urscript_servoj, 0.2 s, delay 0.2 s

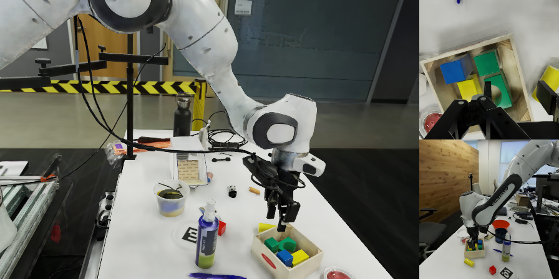R joints 15 51 -8 -89 -1 137 5, 675 76 95, -5 -13 -99, -10 99 -12, 58. Camera 354 -507 607, 18 90 -41, 98 -15 9
servoj([0.2629, 0.8835, -0.1419, -1.5543, -0.0118, 2.3853, 0.0896])
rq_move(89)

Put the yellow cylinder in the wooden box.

servoj([0.4686, 1.0138, -0.2788, -1.3477, -0.0501, 2.1782, 0.5294])
rq_move(91)
